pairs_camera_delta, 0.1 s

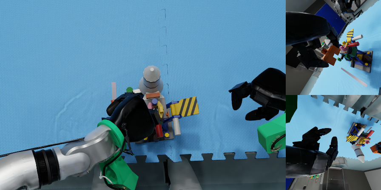R 221 34 880, -32 44 84, -78 -63 3, 23, tips -2 67 133, -3 98 132, -43 38 56. L -34 52 878, -27 -24 93, -95 21 -22, 56, tips 8 -53 136, 5 -116 137, -37 -38 67. Camera 1040, 0 -29 -96

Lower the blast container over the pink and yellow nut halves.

R: rotation rx=-0.1 ry=+0.0 rz=+0.0 grip=+7 thumb thumb_x=+0 thumb_y=+0 thumb_z=+0 index index_x=+0 index_y=+0 index_z=+0 middle middle_x=+0 middle_y=+0 middle_z=+0 | L: position x=+32 y=-8 z=-18 rotation rx=-0.3 ry=+1.4 rz=+1.1 grip=-45 index index_x=+0 index_y=+0 index_z=+0 middle middle_x=+0 middle_y=+0 middle_z=+0
